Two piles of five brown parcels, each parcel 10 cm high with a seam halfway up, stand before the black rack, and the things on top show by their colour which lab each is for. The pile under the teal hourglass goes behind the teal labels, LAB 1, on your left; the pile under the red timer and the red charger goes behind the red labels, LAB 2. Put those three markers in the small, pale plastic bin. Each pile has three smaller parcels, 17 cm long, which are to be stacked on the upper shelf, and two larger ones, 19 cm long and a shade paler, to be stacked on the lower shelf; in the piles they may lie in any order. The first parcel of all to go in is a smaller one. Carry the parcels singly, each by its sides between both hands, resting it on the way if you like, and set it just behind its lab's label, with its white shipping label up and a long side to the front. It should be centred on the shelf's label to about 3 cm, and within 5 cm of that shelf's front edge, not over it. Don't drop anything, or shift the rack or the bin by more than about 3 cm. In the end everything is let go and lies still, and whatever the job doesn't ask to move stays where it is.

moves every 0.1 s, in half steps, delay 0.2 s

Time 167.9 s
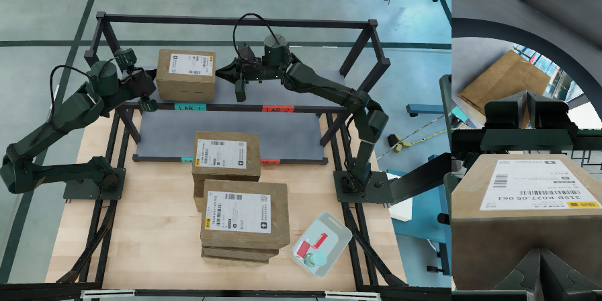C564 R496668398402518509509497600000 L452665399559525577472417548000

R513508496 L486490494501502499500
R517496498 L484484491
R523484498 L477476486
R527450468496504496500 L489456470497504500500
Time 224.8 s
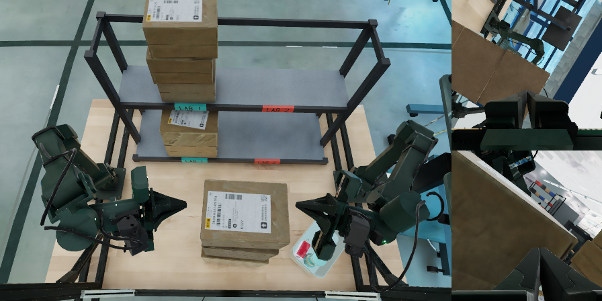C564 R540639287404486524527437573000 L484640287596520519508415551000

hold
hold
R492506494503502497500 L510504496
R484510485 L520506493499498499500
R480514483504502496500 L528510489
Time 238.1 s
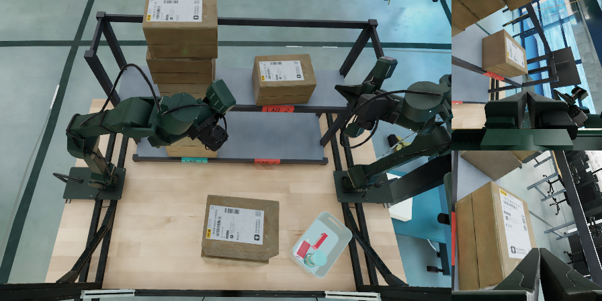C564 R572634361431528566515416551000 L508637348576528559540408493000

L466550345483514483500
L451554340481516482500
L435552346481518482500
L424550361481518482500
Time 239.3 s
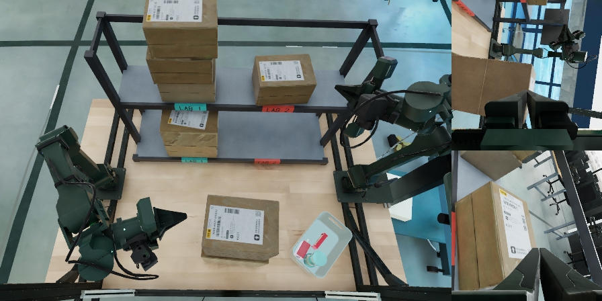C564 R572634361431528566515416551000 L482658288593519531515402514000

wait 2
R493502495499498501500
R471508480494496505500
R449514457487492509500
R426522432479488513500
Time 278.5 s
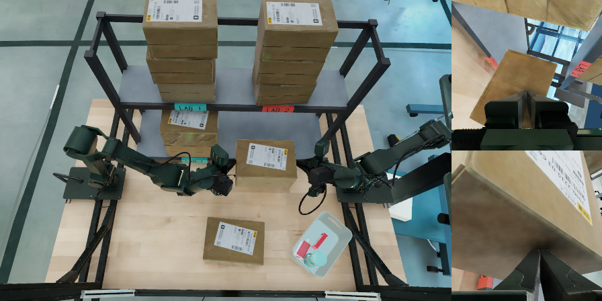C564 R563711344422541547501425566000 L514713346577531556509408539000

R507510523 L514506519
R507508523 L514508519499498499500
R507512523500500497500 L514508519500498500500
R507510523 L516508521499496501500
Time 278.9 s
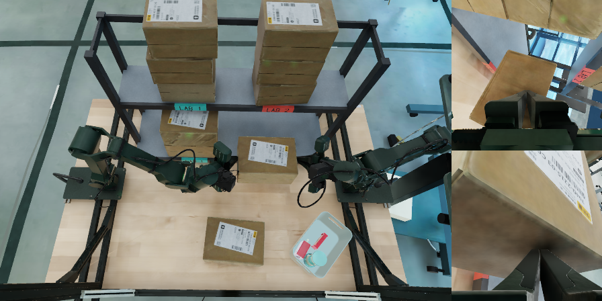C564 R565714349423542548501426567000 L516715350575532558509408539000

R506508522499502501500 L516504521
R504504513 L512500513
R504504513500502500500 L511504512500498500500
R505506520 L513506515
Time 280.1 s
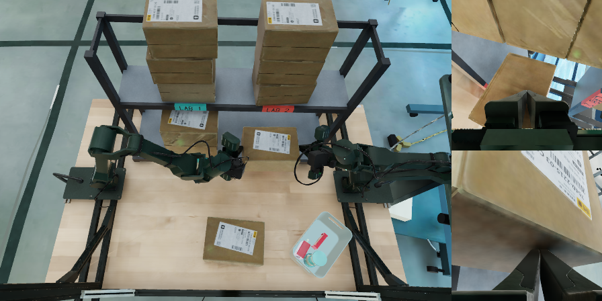C564 R571721363428546552502426568000 L521722363567535565509409540000

R503506524501502499500 L513506523499494499500
R502508523 L510508523500494500500
R502506523500502500500 L511506522500494500500
R503508524499502499500 L511506522500494500500
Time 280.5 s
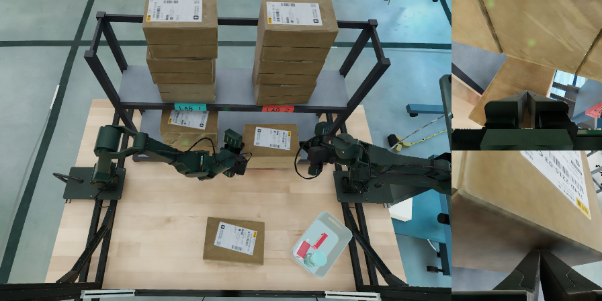C564 R572722368429546554503426567000 L522725367564536568509409540000

R503508524 L511508525500494500500
R500504518500500500500 L510504518499496499500
R499504517501500499500 L510504518499494499500
R499506520500500497500 L509504519499492499500
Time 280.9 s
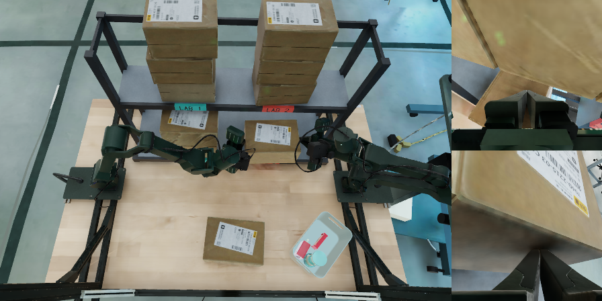C564 R573724373431546555504426567000 L523727373560537571509409540000

R497506524500502497500 L509504525499490499500
R497504524 L507506526500490500500
R497504524501500499500 L507506523500490500500
R496502517 L506504516499494499500
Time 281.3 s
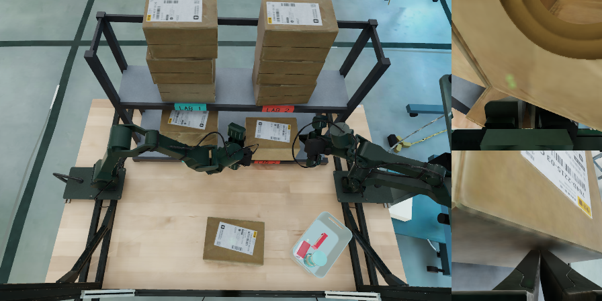C564 R574727378435550557503427568000 L523729378553538576506409541000

R495508507 L507508505
R494512500 L506512498
R496514498 L506512498
R495512497 L506512498
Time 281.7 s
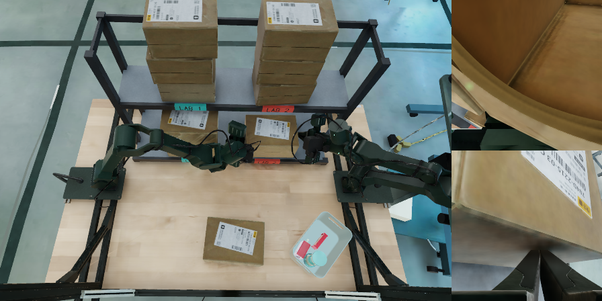C564 R574730381435551557502426568000 L523732381551538577506409541000

R504506499499500501500 L497506497501500499500
R510498499500502500500 L490500501
R516486494 L482490492
R522474491 L477476486
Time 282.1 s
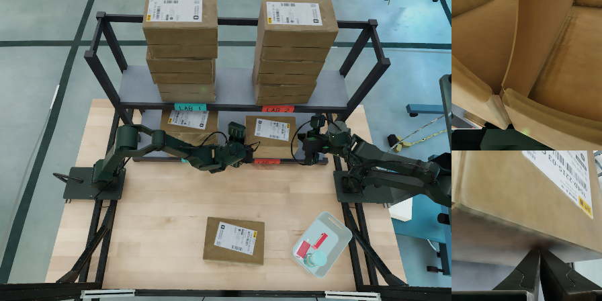C564 R575731380435550557502427568000 L523733381551537577504409541000

R511458458493498507500 L474454453501506510500
R499444426487496512500 L473442425502514517500
R492436410485496516500 L474434411503518519500
R492436413486496515500 L474434414503518519500
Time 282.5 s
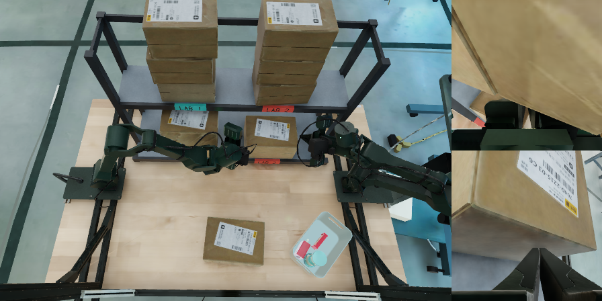C564 R577724372432550554504430571000 L518725372553540575512409541000

R494434415485496516500 L474434414503518519500
R494432415485498516500 L472434412503518519500
R493436417484498515500 L474438416502518517500
R493438423486498515500 L476440422503518516500
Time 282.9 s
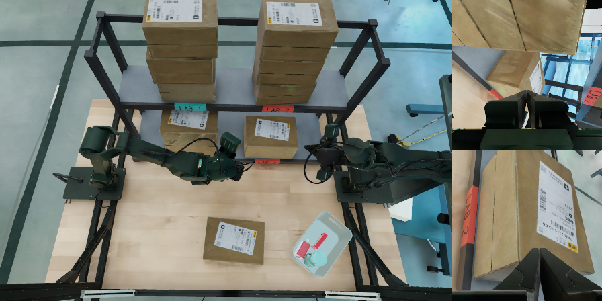C564 R575710355425546547510437577000 L513712355556546569529411536000

R497464457491498508500 L487464455502510509500
R499488487 L495488486
hold
hold
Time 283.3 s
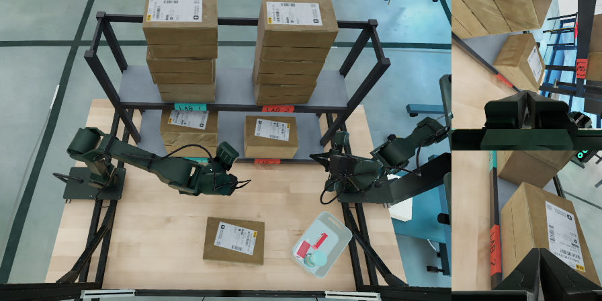C564 R574702345422544544513443581000 L510705345558549565537413532000

hold
hold
L499504487500502500500
L497518457499506499500
L489536413497514497500
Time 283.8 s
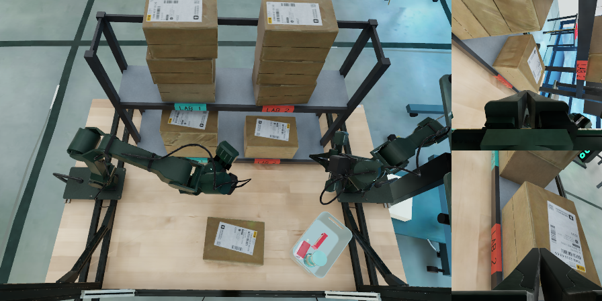C564 R574702345421544543513443581000 L510705344558549565537413532000

L476554377496520498500
L460564353497524497500
L442570345496526496500
L428570347496528496500
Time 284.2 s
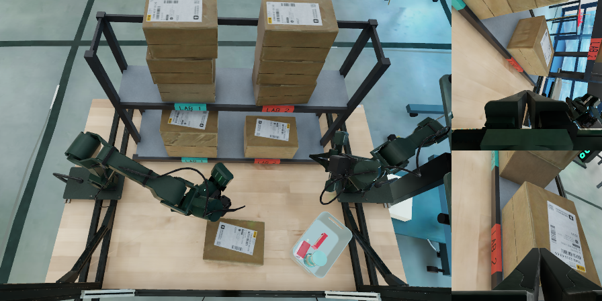C564 R574702345421544543513443581000 L505714322567549556540413529000

L417564362496528496500
L413558382498528494500
L419548406496524493500
L434536432498518494500
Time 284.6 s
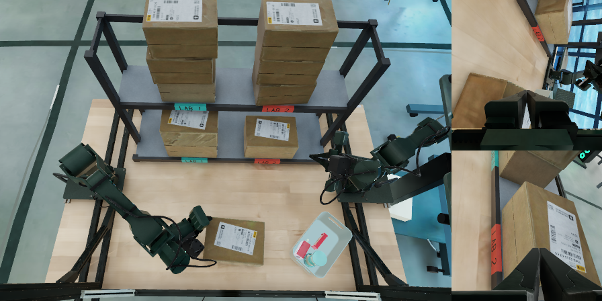C564 R574702345421544543513443581000 L490727294578548540542412523000

L460522461497510497500
L485510486
L497502497
hold
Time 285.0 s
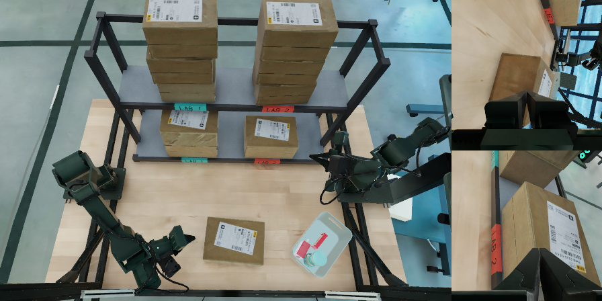C564 R574702345421544543513443581000 L481732285583546533541411521000

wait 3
R499498499
R492498491494502502500
R484500479487502501500
R475498466480502502500
R466500456476504503500
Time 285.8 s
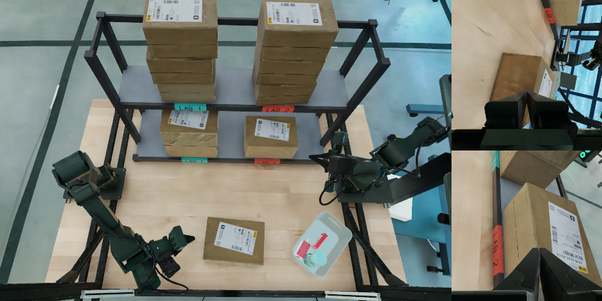C564 R573702343422545542514446583000 L481732285583546533541411521000

R459504445472506501500
R454508434469506501500
R450514426465508499500
R448520418462510499500
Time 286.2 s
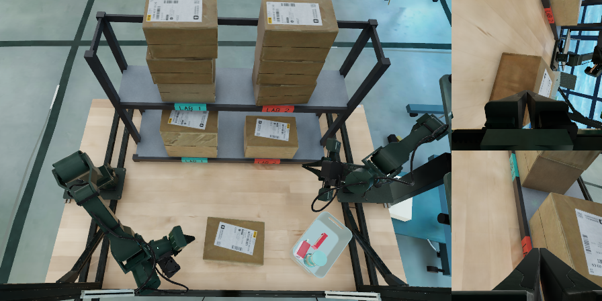C564 R565704332423553537517461591000 L481732285583546533541411521000

R448528412462514499500
R452536407462514496500
R455544404463516495500
R460552404465518494500
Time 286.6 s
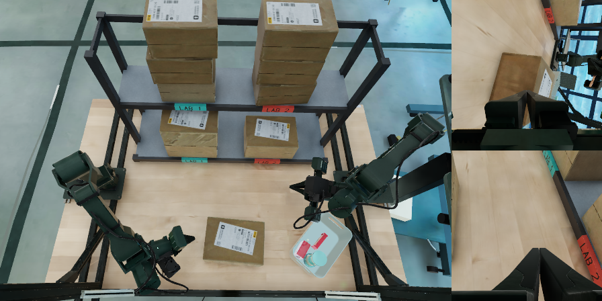C564 R556709317426561530524482596000 L481732285583546533541411521000

R466558405465518494500
R473562409468518494500
R478564415472516493500
R483562427478516493500
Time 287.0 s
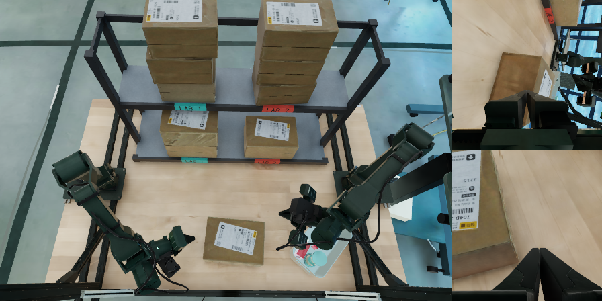C564 R547722296433570522537506593000 L481732285583546533541411521000

R488556438481516493500
R493548450483514493500
R496536463488510495500
R498522477493506498500
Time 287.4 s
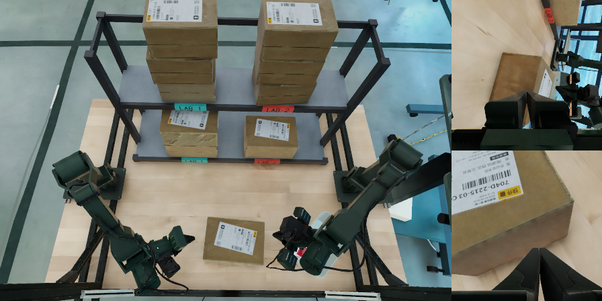C564 R545733283438576519548517586000 L481732285583546533541411521000

R499510490
hold
hold
hold
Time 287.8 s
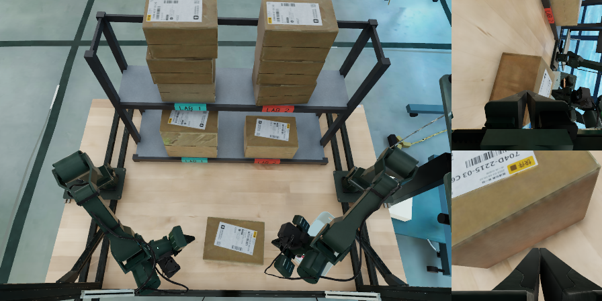C564 R545736280439577518550519585000 L481732285583546533541411521000

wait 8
R494504500 L508510500
R490508498 L513520499
R485510498 L517526498
R485508495 L518524500
R485508495 L516522499
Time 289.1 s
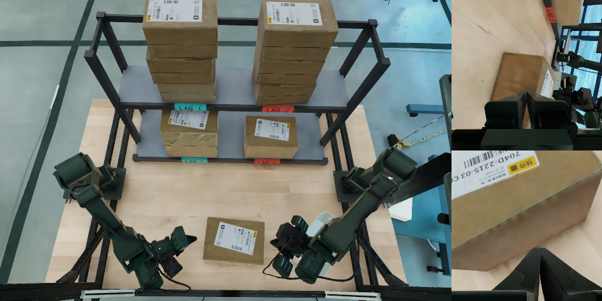C564 R544737280439577519550519584000 L482735285583546533541411521000

R485508498 L518518500
R484510501 L523516501
R484508501 L524514503
R484502501 L520506501
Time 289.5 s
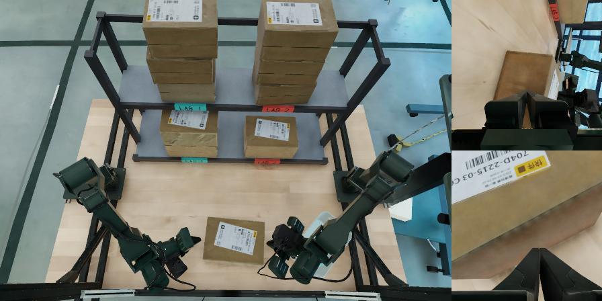C564 R541740280439577519550519584000 L486739285583546533541411521000

R481496503 L517498498
R487482501499502501500 L510484499
R494472500 L506472498
R507454532499506511500 L515454529499496490500
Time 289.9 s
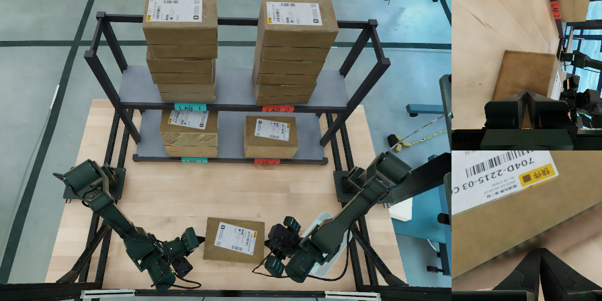C564 R539740280440578518550518585000 L489740285582547533542412520000

R518442562500510518500 L526440560498492483500
R525440579502514520500 L530440578498492483500
R521436578500516521500 L528438577498492483500
R522436579500516521500 L531438574497494481500
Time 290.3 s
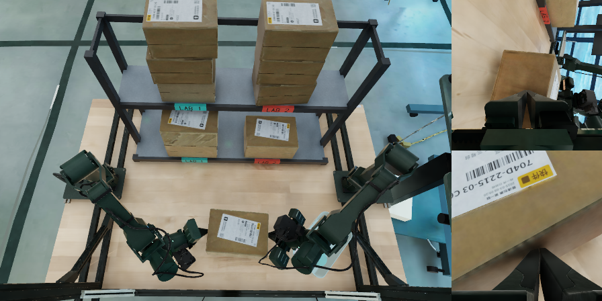C564 R542731289435573522552522582000 L493731295584541536535409522000

R525438579502514523500 L530438573497494481500
R524438578502514523500 L531436574498494480500
R524438578499514523500 L531436574498494480500
R524436581499516523500 L530436575498494480500
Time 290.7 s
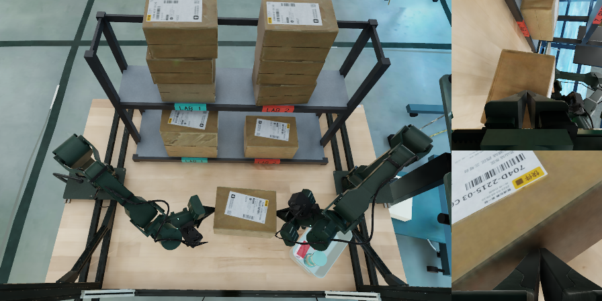C564 R547719305428563529556528578000 L498719310587530540522406524000

R525438579502516523500 L530436573497494481500
R525436579502514523500 L530436573495494480500
R525438579502514523500 L531436571498496480500
R514462546499508514500 L520460541499498487500
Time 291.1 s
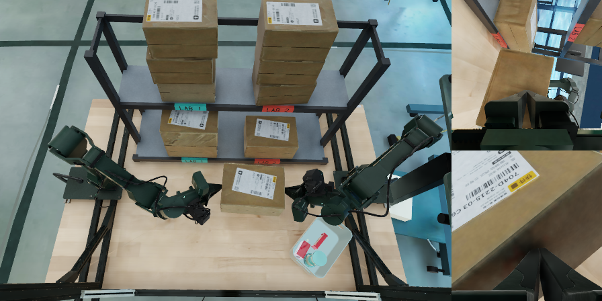C564 R553707321423551537559536572000 L504707326587520544509404526000

R502486514500504506500 L509482510
R497496497 L505492493
R496494498 L504494496
R497496500 L503494495
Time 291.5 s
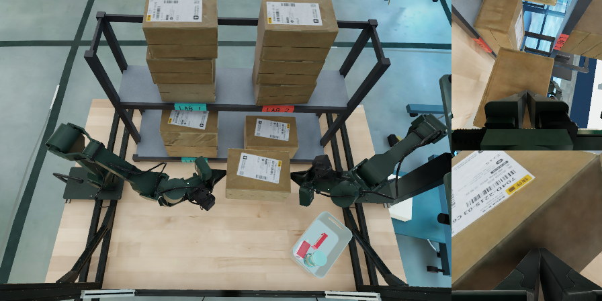C564 R554702327421547540559539570000 L506703331587516546504403526000

R497494500 L504492496
R499496499 L504494496
R497496497 L504492496
R497496497 L503494495
R497496500 L503494497
R497496500 L504494496
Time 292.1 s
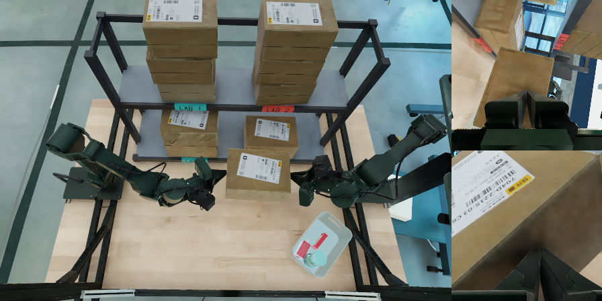C564 R554702327422547541560539570000 L506703331587516546504403526000

R501494510498502504500 L508492506
R505492520498506507500 L512490516499500496500
R508494527500510508500 L514490522499496496500
R510494526500510508500 L514490522499496496500
R508494527500508508500 L516488521499498496500
R508494527498508510500 L514490525500498494500
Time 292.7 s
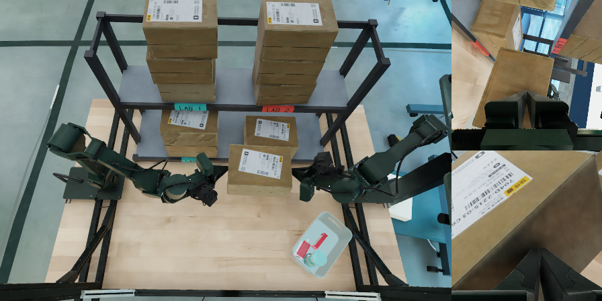C564 R556702332422543545562541567000 L508702336586515549502404526000

R505496517500506506500 L512492513
R505498517500506506500 L511494512499498496500
R506498522498506507500 L513494518499496499500
R510498526497508508500 L516494524497496497500
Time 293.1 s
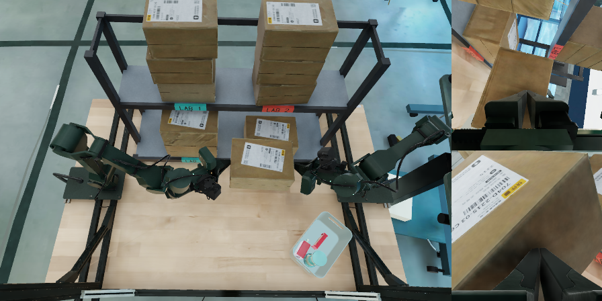C564 R558702336423540549563543564000 L509702340585513551500403526000

R510498526500510508500 L516492524499496496500
R509498525500508508500 L517492522499496496500
R506498519500506506500 L513492515
R506496519498506507500 L512494516500498497500
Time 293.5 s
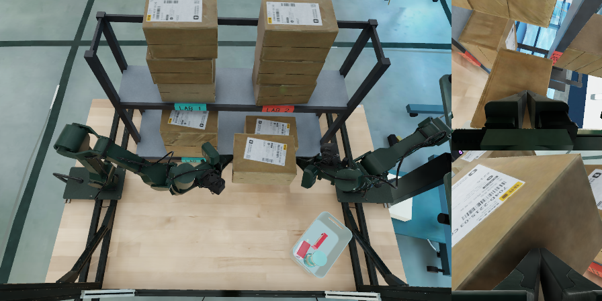C564 R560702342424536554565547560000 L512701346583513555497404527000

R507498520500508508500 L514494519500496497500
R510500526499508511500 L517496522500496497500
R509500525499508511500 L516496524499496499500
R509500525500508508500 L516496524499496499500
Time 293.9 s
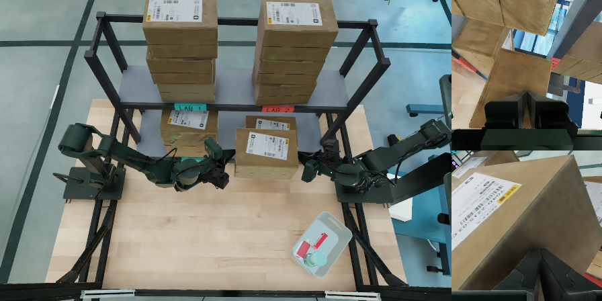C564 R562702347426532559566550556000 L514701350581512558495404526000

R506498516498506507500 L513494515
R506498519498506507500 L513496512500498497500
R507498520500506508500 L515496516499496499500
R509500525499508511500 L516496521499494499500
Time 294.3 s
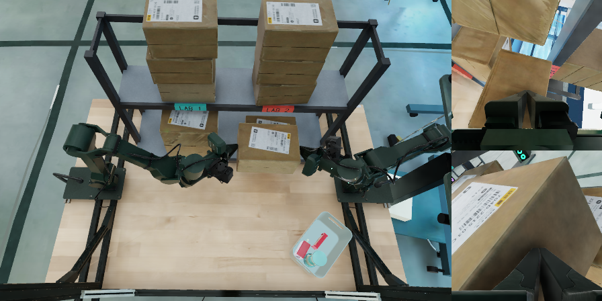C564 R564702352428529563567553552000 L515702355578512561495404526000

R509500525499508511500 L516498524500494500500
R509500525499508511500 L517500522500496500500
R505498517498504507500 L513496515
R505500517498504507500 L513496515500496500500
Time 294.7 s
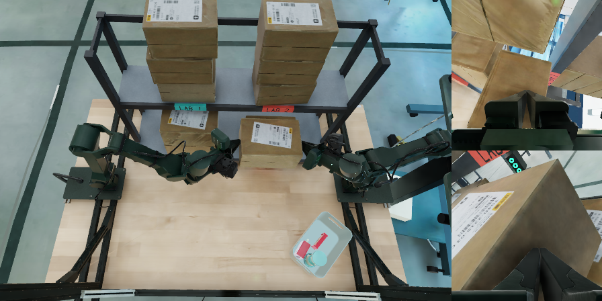C564 R566703357431524568567556548000 L517702359575512565494404526000

R507500520498506510500 L513498518500494500500
R507502523499508511500 L514498522500494500500
R506500524499506511500 L514500525500494500500
R507500526499506511500 L516500524500494500500
